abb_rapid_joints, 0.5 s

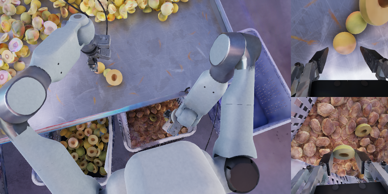R joints -136 -73 43 126 38 -27 12, 277 -143 211, 19 15 -97, 73 64 24, 42. L joints 123 74 -67 -73 -52 13 62, 568 127 436, 1 0 -100, -95 30 -1, 66. Camera 84 31 1438, 26 -7 -96, -26 -96 0
T_ROB_R: MoveAbsJ [-136.1,-73.0,43.2,125.7,38.3,-27.1,11.7], vmax, fine, tool0;
T_ROB_R: g_MoveTo 41.9;
T_ROB_L: MoveAbsJ [122.9,74.0,-66.6,-72.7,-51.6,13.2,62.0], vmax, fine, tool0;
T_ROB_L: g_MoveTo 66.0;

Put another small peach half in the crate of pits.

T_ROB_R: MoveAbsJ [-140.8,-74.5,44.3,120.4,38.3,-26.4,11.7], vmax, fine, tool0;
T_ROB_R: g_MoveTo 41.1;
T_ROB_L: MoveAbsJ [126.1,73.4,-68.0,-72.5,-49.4,14.3,60.9], vmax, fine, tool0;
T_ROB_L: g_MoveTo 60.7;
